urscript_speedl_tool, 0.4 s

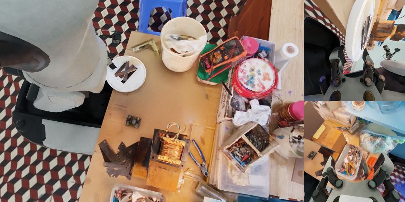R -36 626 -217, 80 57 18, 22 0 -98, 121. L -181 839 387, 58 45 -68, 29 -89 -35, 52. Camera 848, 0 97 26, 100 0 0

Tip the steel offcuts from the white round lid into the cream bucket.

speedl(in_tool([0.000, 0.000, 0.000, 0.00, 0.00, 0.00]), a=5) # right
rq_move(0) # right
speedl(in_tool([0.000, 0.002, 0.001, 0.01, 0.02, -0.01]), a=5) # left
rq_move(207) # left
